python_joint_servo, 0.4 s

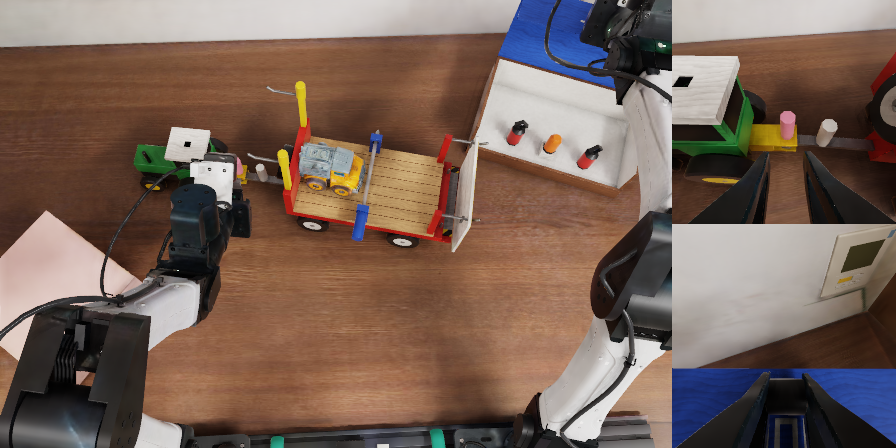R joints -12 117 109 -24 8 5, 578 -403 264, 78 -32 -54, -38 -93 0, 24. L joints -11 95 31 34 -3 -1, 408 181 91, 86 -11 -50, -12 -99 0, 26. Camera 23 28 898, 36 -2 -93, -4 -100 0
right.servo_j([-0.210, 2.044, 1.897, -0.419, 0.146, 0.084])
right.gripper.move(0.024)
left.servo_j([-0.191, 1.652, 0.541, 0.590, -0.048, -0.021])
left.gripper.move(0.026)

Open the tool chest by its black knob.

right.servo_j([-0.218, 2.162, 2.077, -0.485, 0.134, 0.087])
right.gripper.move(0.021)
